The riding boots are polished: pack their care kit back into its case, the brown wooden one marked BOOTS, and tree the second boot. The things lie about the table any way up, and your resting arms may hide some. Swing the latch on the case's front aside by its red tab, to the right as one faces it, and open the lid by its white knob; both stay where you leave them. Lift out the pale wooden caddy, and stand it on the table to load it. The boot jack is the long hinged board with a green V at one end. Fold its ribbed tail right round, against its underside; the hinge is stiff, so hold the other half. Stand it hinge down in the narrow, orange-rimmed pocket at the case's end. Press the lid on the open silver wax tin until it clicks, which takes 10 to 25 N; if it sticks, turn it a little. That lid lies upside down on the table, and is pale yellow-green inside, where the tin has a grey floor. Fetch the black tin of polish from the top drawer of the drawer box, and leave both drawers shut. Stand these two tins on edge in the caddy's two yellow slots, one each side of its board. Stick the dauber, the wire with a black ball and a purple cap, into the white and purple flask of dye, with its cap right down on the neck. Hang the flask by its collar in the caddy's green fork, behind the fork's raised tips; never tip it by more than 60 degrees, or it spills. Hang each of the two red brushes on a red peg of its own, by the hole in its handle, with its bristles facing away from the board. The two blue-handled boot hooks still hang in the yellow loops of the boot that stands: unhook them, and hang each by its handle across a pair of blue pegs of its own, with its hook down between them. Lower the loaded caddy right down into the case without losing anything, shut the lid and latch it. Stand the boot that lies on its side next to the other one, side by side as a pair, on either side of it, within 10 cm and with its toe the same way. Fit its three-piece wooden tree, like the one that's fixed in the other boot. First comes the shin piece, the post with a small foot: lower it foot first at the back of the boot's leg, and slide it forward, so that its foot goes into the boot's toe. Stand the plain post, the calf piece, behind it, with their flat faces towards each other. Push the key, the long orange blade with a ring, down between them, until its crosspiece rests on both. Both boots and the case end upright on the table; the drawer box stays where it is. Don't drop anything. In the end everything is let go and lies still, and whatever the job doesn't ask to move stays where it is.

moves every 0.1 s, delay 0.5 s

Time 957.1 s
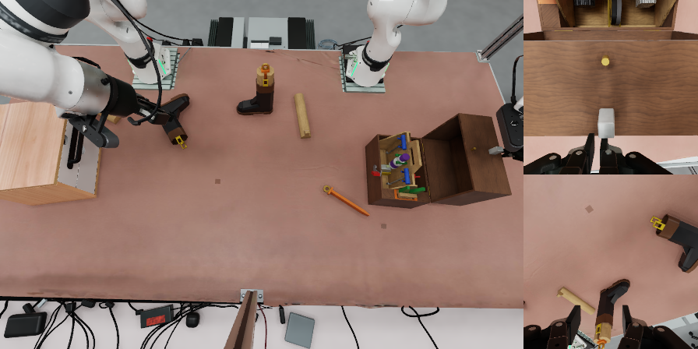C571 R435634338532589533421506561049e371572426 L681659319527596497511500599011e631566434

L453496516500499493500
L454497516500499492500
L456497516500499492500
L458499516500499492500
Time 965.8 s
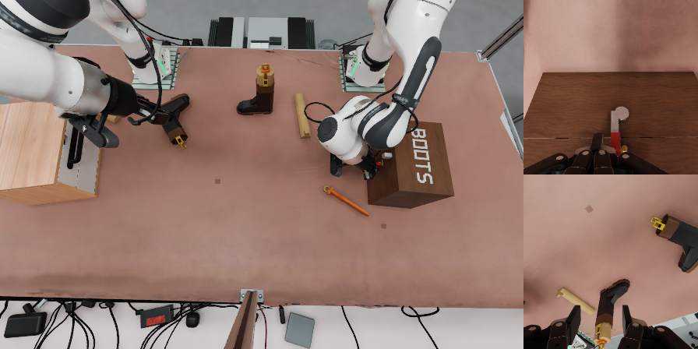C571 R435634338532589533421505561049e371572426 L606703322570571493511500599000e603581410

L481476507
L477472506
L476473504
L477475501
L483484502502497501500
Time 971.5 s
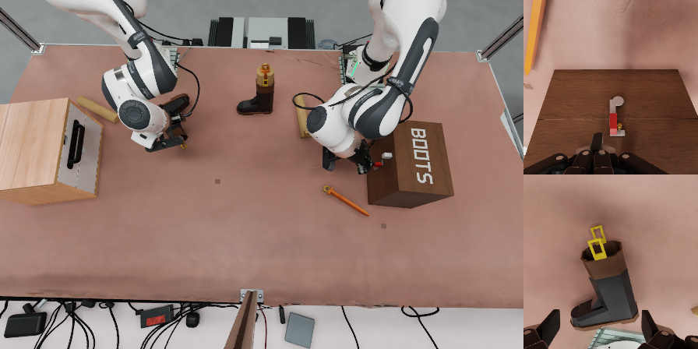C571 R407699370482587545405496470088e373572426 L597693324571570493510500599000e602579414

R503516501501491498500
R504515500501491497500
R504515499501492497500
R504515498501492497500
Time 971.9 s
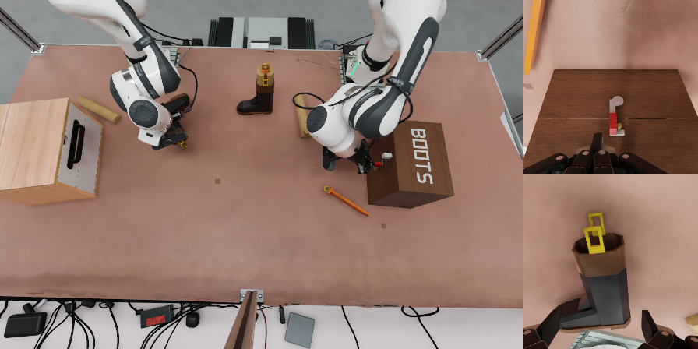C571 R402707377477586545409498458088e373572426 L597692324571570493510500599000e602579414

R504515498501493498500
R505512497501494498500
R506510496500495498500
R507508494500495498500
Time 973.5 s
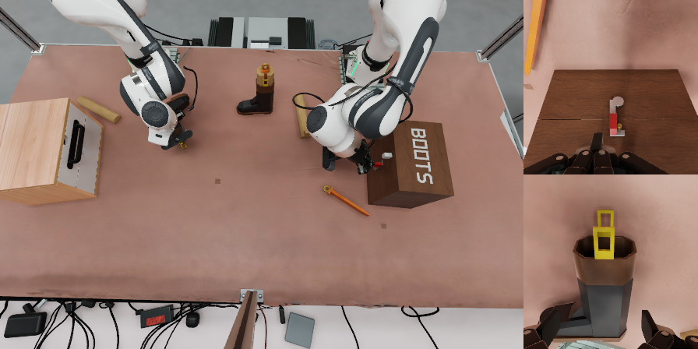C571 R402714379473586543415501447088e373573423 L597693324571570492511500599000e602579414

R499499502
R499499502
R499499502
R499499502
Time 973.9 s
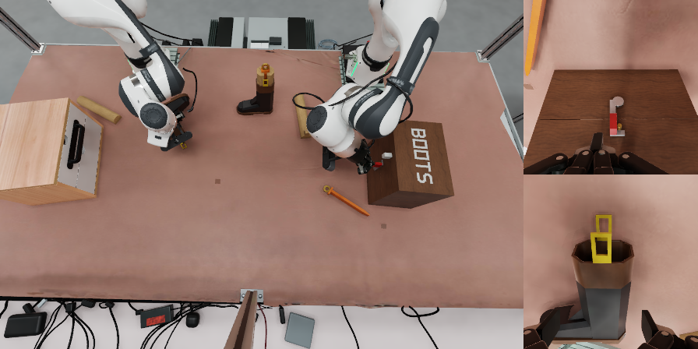C571 R402714378474586543415501447088e373573423 L597693324571570492511500599000e602579414

R499499502
hold
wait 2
R498507504
R495514508
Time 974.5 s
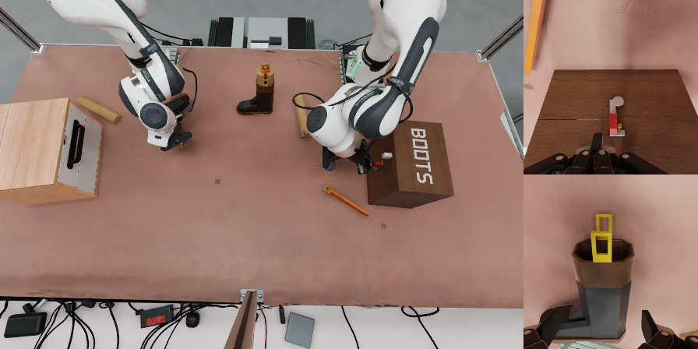C571 R402714378474586544415501447088e373573423 L597693324571570492511500599000e602579414

R492524513
R490530515
R492530513
R492528511
R493524508
R494521506497501500500
R494518505497502500500
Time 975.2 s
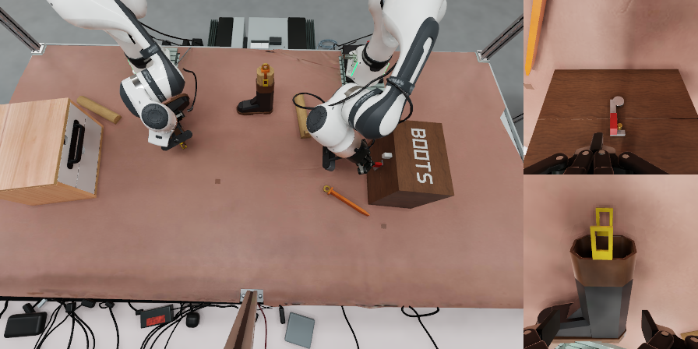C571 R401716381473585545415501447088e373574422 L597692324571570492511500599000e602579414

R495515504497502500500
R495514504497502500500
R495514503497502500500
R495515504497502500500
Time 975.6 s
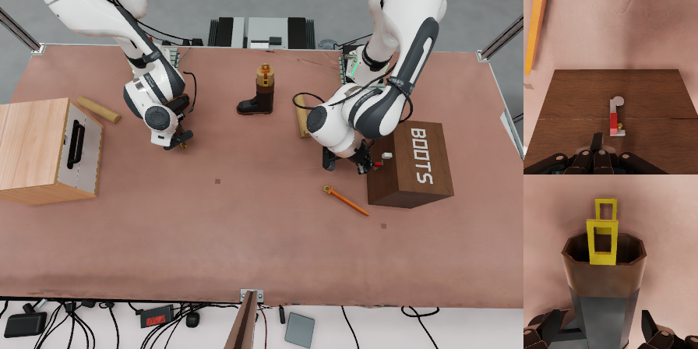C571 R399723384473585545416502446088e373575419 L597692324571570492511500599000e602579414

R494515504497502500500
R495513503498502500500
R496510501498502501500
R497508500497502501500
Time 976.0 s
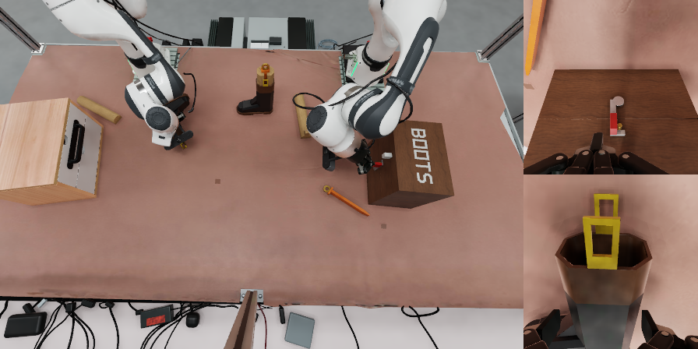C571 R398726386473585545416503446088e373576418 L597692324571570492511500599000e602579414

R498507499497502500500
R498506499497502500500
R498506499497502500500
R497505500
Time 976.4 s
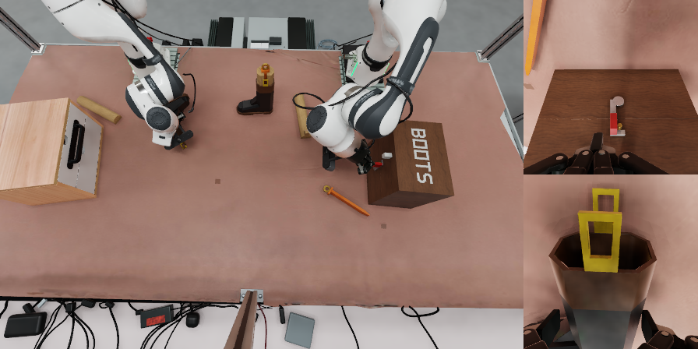C571 R397728387473585545416503445088e373576417 L597692324571570492511500599000e602579414

R498503501
hold
hold
hold
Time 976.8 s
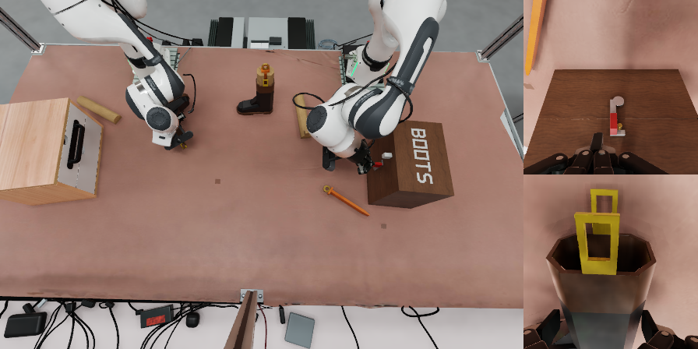C571 R397729387474585545416502446088e373577417 L597692324571570492511500599000e602579414

hold
hold
hold
hold
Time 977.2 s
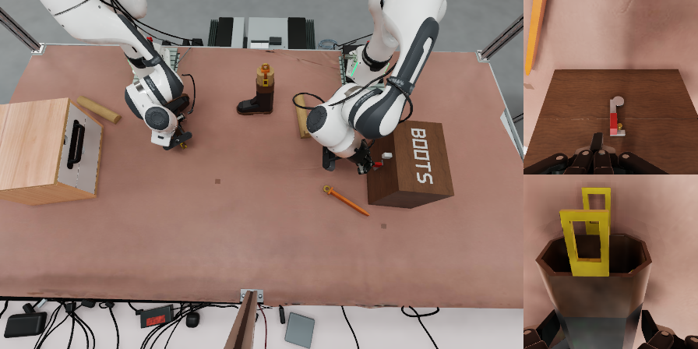C571 R396730387474586544415502447088e373577417 L597692324571570492511500599000e602579414

hold
hold
hold
R500499499500500500460
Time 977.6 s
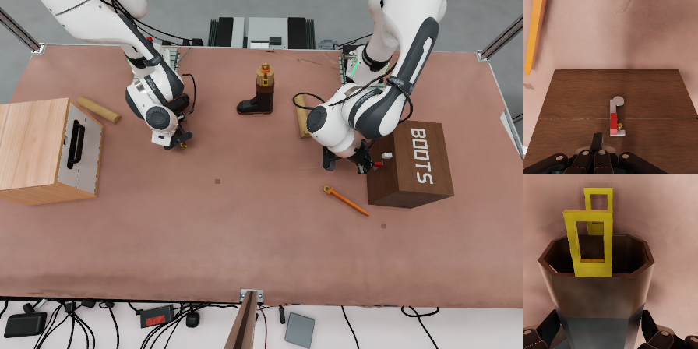C571 R397730387474586544415501447088e373577417 L597692324571570492511500599000e602579414

R500499499500500500460
R500499499500500500460
R500499499500500500460
R500499499500500500460
R500499499500500500460
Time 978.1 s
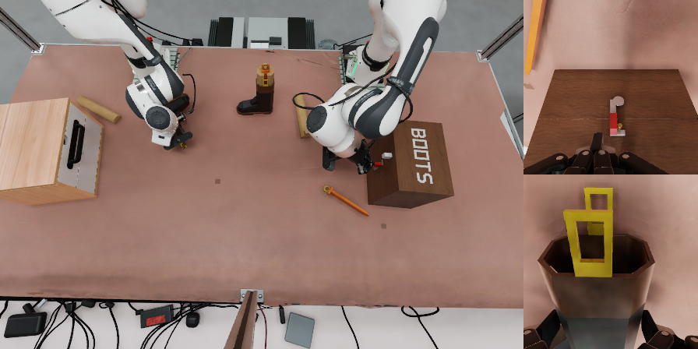C571 R397730387474586544415501447087e373577417 L597692324571570492511500599000e602579414

hold
hold
hold
hold
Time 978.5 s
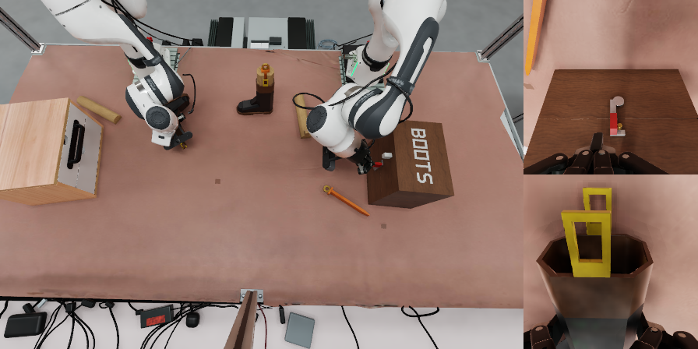C571 R397730387474586544415501447075e373577417 L597692324571570492511500599000e602579414

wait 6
R500499502
R500499502
R500499502
R500499502
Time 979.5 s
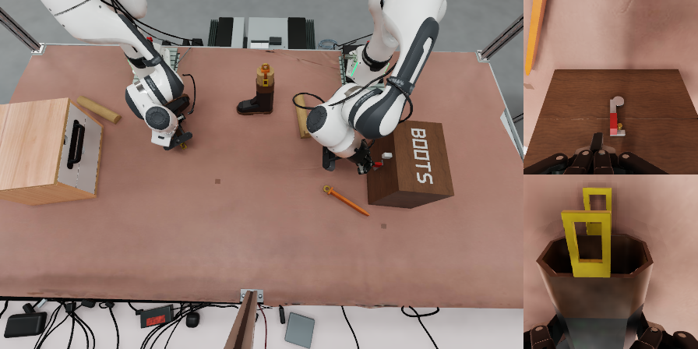C571 R397730386474586543415501447075e373577417 L597692324571570492511500599001e602579414

R500499502
R500499502
R499499502
R501488499
R502478495
R505465490
R509456486500498498490
R517457480500494493490 L493495494500504500500
R522461476499490488490 L486490489500508500500
R524470473499486486490 L475483482500514499500
R524476471499485484490 L467477478501519499500
R520484476500487486490 L469476480501518498500
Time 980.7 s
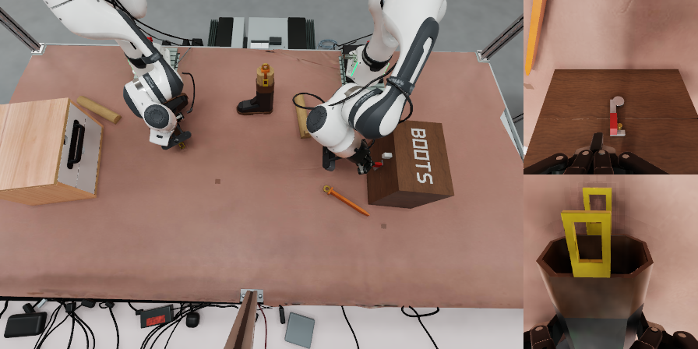C571 R396725385472586543415499447075e373575420 L597692324571570492511500599000e602579414

R521486475500487486490 L467476480501518498500
R521487472499486486490 L465476479501519498500
R521489474499488487490 L468479481501518498500
R522488471498487486490 L465478481501519497540
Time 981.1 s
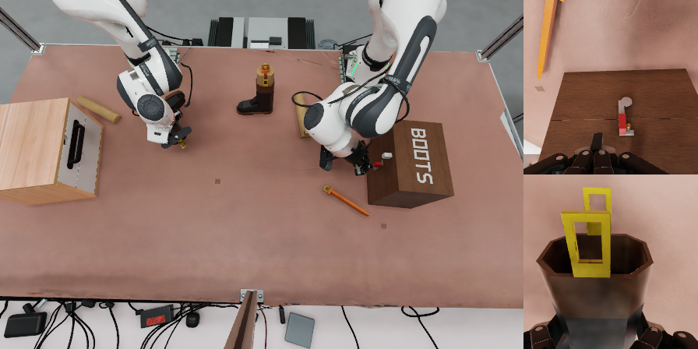C571 R401714377475590536422504437075e373571427 L594691320570570486518502598001e601578415

R523487470497486485490 L463478481501520496540
R521488471497487486490 L466479483501518497540
R521486470496486487490 L463479484501518496540
R521485469496486487490 L461478484500519496540
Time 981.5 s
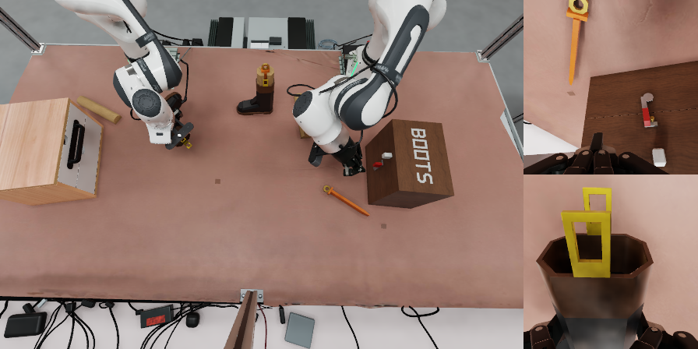C571 R405709370479592531434510426075e373570429 L584686314567569472536502593000e600578416

R521486471496487487490 L463479485500518496540
R521486470496486487490 L461479487500518495536
R521485469495485487490 L460478488500519495524
R520486471496486488490 L462479489500517495511
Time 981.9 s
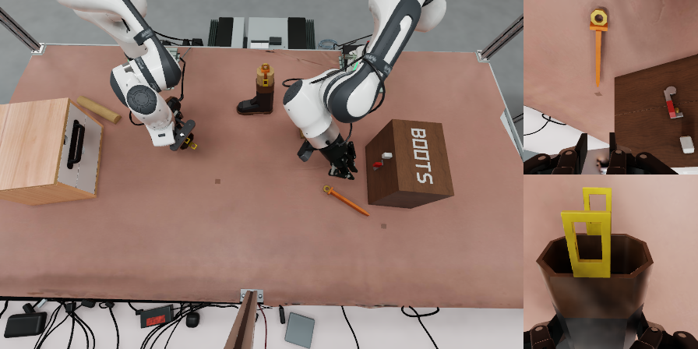C571 R410705363484595526447513416075e373570429 L573681309562567460553502585033e599578417

R520484470495486489490 L460479490500518495500
R520483469495485489490 L458478490500518494500
R520484470495486489490 L460480491500517494500
R520483469494486489490 L459479492499518494500
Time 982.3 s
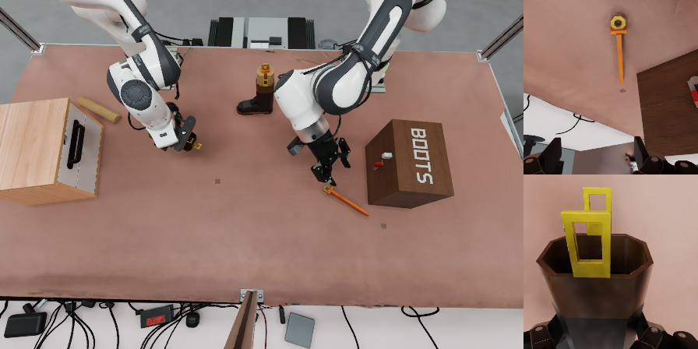C571 R415701355489598519462513409075e372570430 L562676305556565448568501574083e598578418

R520483468494485489490 L457480493499518494500
R518484470494486489490 L459481493499517494500
R518483469494485490490 L458480495499517493500
R518482468493485490490 L456480496498518493500
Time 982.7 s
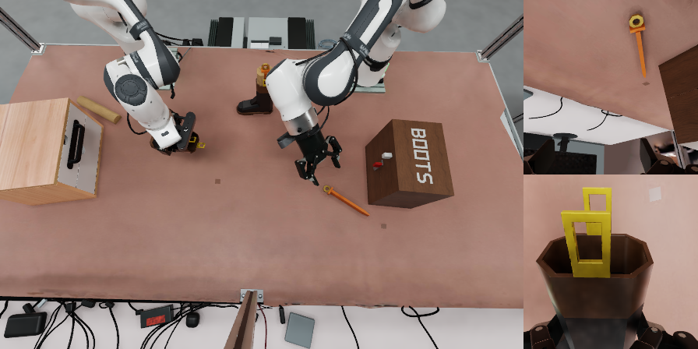C571 R419696348493599512478511403075e372570430 L549671303548562438580499560089e596578419

R518482469493485491490 L457481496498517493500
R518481469493485491490 L456482498498517493500
R518481469493485491490 L455481499497517492500
R517481469493486491490 L456482499497516493500
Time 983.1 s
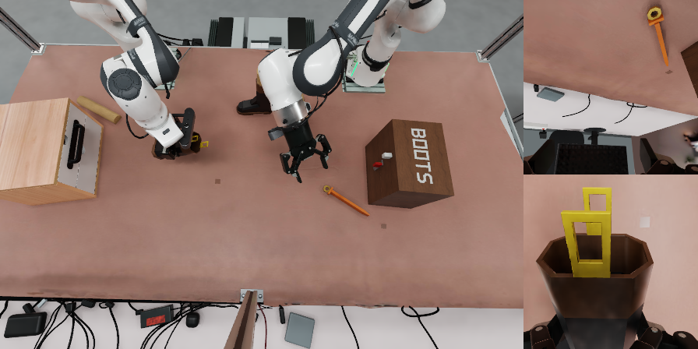C571 R424692342498600506493506400075e372570430 L538667302539559430589497546089e595578420

R517481468492485491490 L455483501497516493500
R517480468492485492490 L454483501497516492500
R517481469492485492490 L456484501497516492500
R517480469492485493490 L455484502496516492500
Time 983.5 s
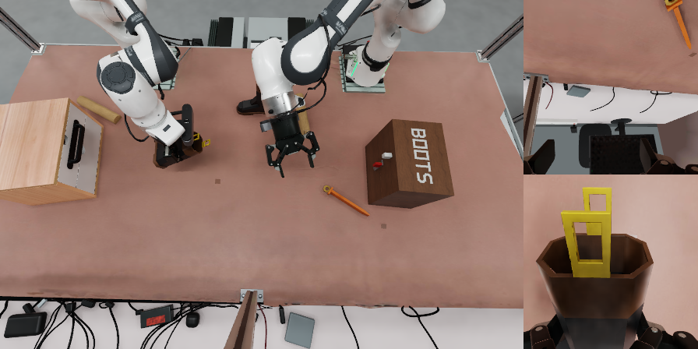C571 R428687335503600499509499400075e372570430 L526662303529556422595493530089e594578422

R517480468491485493490 L453485503496516492500
R516481468491486493490 L454486504496515492500
R515480467491486493490 L453487505495515492500
R515480467491485493490 L453487506495516492500
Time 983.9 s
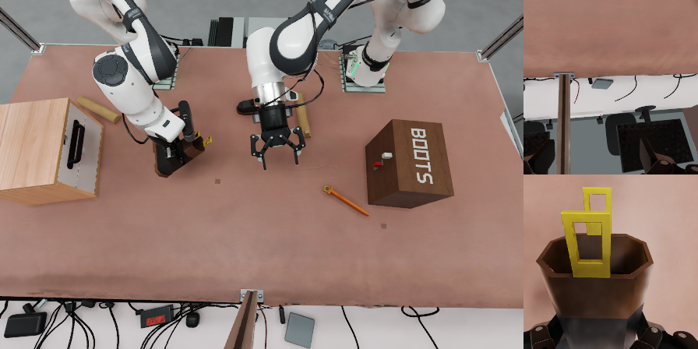C571 R432680327508599492527490404075e372570430 L511657306516551415599487511089e593578423

R514480467491486494490 L454487506495515492500
R515480467491485494490 L454487508494515492500
R515480466490485494490 L454486510494515492500
R515481467490486494490 L455487510494515492500
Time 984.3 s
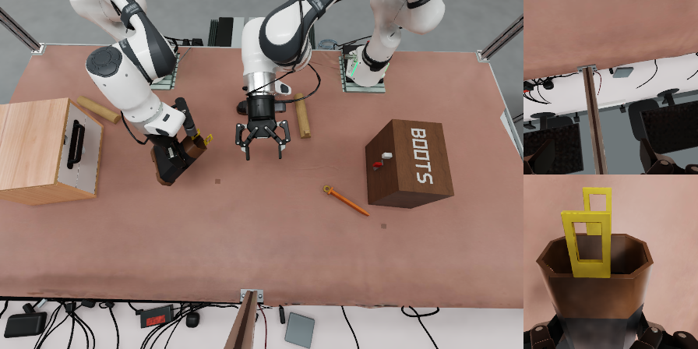C571 R436675322512598485540481410075e372570430 L500653309506547412598482496089e591578424

R515481466490486494490 L455488512493515492500
R515481466490486495490 L455488513493515492500
R514481466490486495490 L457489513493514492500
R513484467491487495490 L461490512493513493500
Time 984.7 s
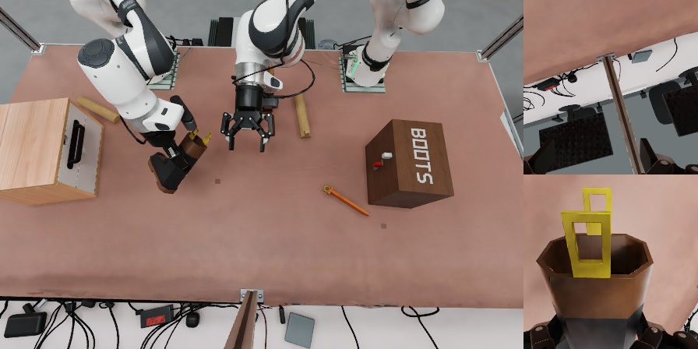C571 R439668315517596478555472421075e372570430 L485648314492542410594474479089e589579425

R512487469492489495490 L466492509494511493500
R511490471493491495490 L470494506495509494500
R511492473494493495490 L474495504495507495500
R509494475495494495490 L478495501496505496500
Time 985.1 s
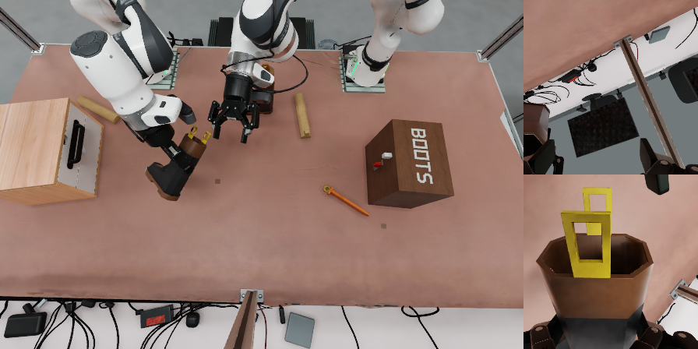C571 R442661310521593471566464434075e371570430 L473645321479538410588466466089e588579425

R506497477496496495490 L483496497497503498500
R505498477497497495490 L485496496497503498500
R505498477497497495490 L486496495497503498500
R505497477497497495490 L486496496497503498500
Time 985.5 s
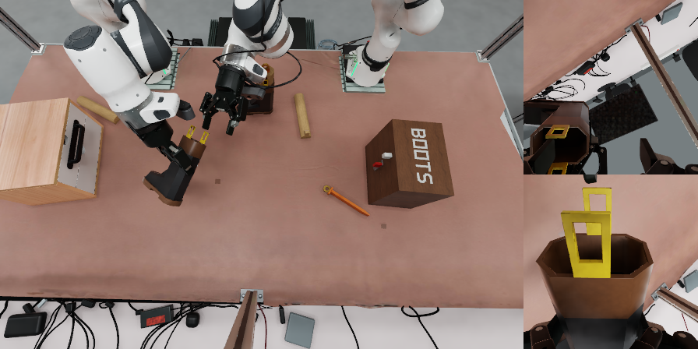C571 R444657306524591466573460445075e371570430 L465643327471535411581459458089e586580426

R505497477497497495490 L486496497497502498500
R505497477497497495490 L485496498497502498500
R505498478497498495490 L487496497497502498500
R504499479498498495490 L489496495497501498500
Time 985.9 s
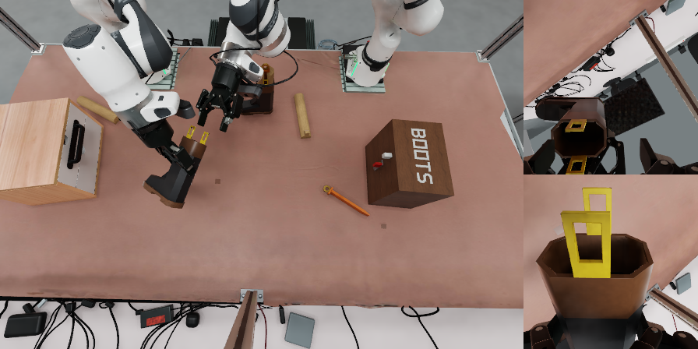C571 R445656305526590464576458449075e371570429 L462643329468533411578457455089e585580426

R504499480498499495490 L491496492
R503500481499499495490 L493496491
R503500481499500495490 L493496491
R503500481499500495490 L493497491
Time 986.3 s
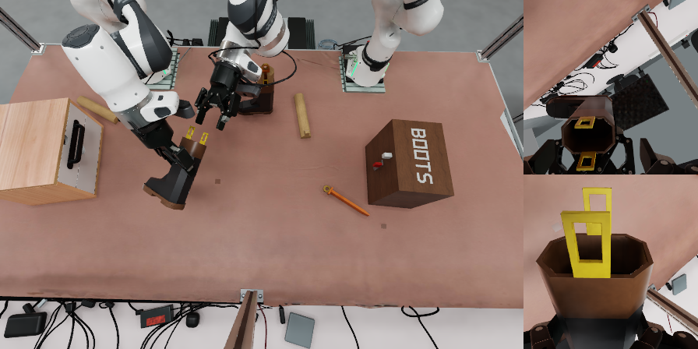C571 R446655304527589463577458453075e371570429 L459643330465532412576455453089e585580426

R502501483499500495490 L494497492
R502502488500500496490 L496499494
R503502494 L499500496
R503500500 L501499498
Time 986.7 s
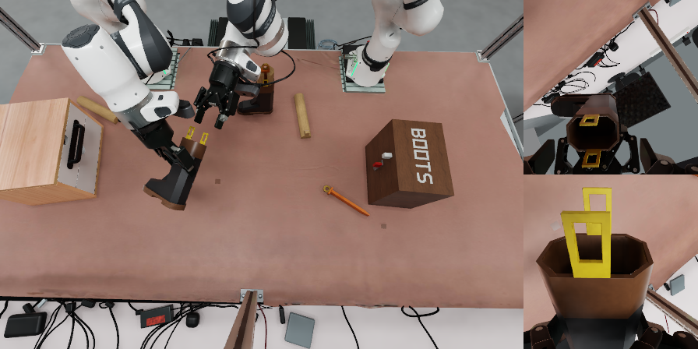C571 R446655303527589463578457454075e371570429 L458643331464532412575454453089e585581426

R503498503 L502499500
R501498505 L503498501
R499498504 L502498501
R497499504 L502499502
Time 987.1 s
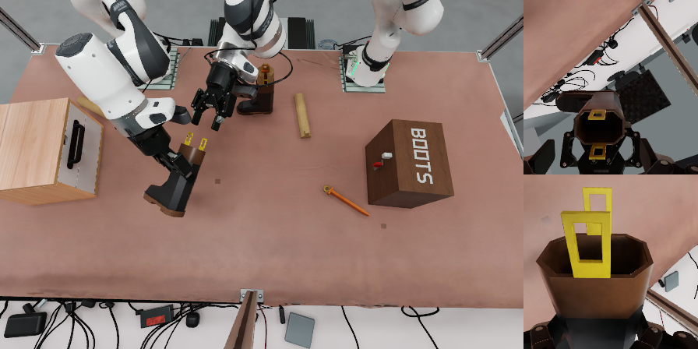C571 R446655298530587462576454455075e370572425 L457642329464531412575453453089e583582425

R496499503 L502499501
R496499503 L502499501
R496499503 L502499501
R496499503 L502499501
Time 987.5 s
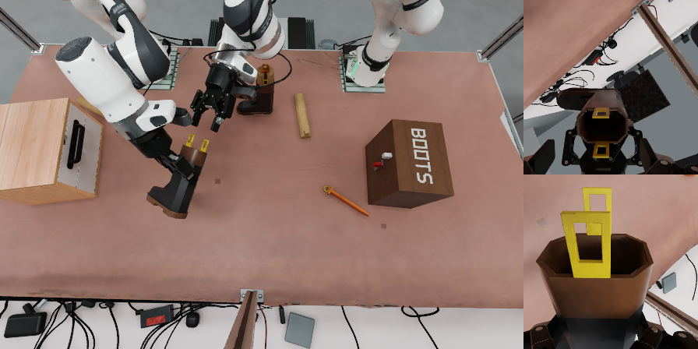C571 R448655297532587462575452455075e370573423 L456642328465531412575453453089e583583425

R496499503 L502499501
R496500503 L502499501
R496502503 L502499501
R497503503 L502499501
R498502502 L502499501
L502499501
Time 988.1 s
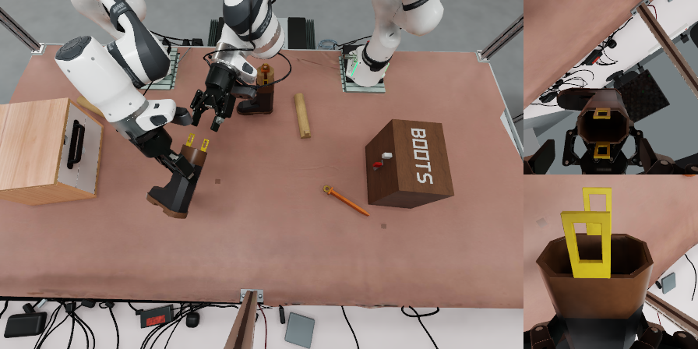C571 R448655298532587462575452455075e370573424 L456642329465531412575453454089e583583425

L502500501
L502501501
L502502501
L502502501
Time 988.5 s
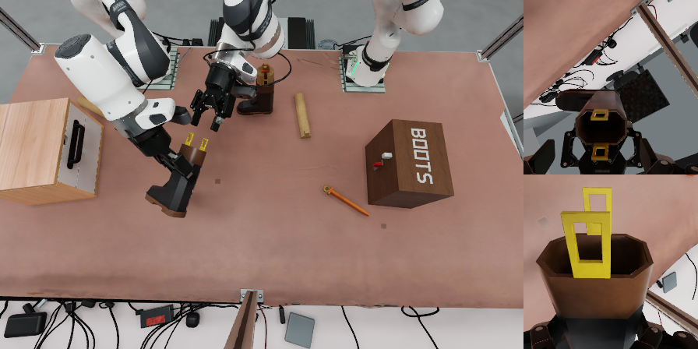C571 R447654298532587462575453455075e370572424 L456642329465531412575453454089e583583425

hold
hold
hold
hold
